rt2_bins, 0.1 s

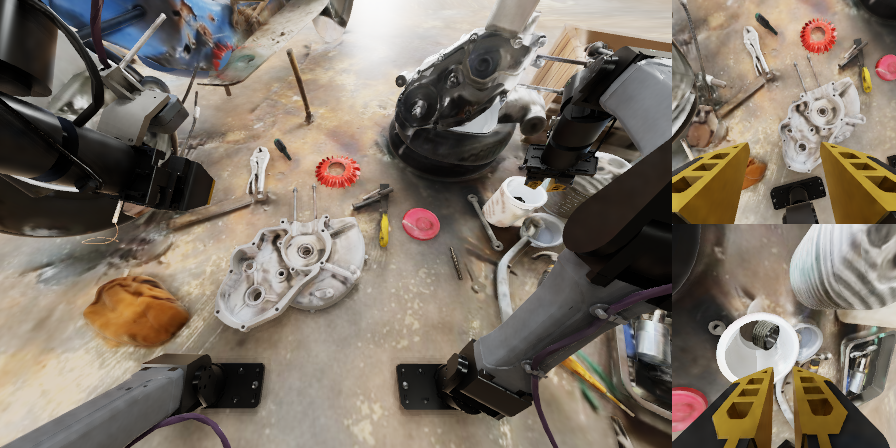R 377 -476 149, 0 -37 -93, -50 -80 32, 14. L 259 207 293, 45 -12 -89, -26 -97 0, 67. Camera 53 -19 531, 51 1 -86, 0 -100 -1

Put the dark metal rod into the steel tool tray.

0 113 146 123 137 124 144 216 128 128 128 128 128 128 70
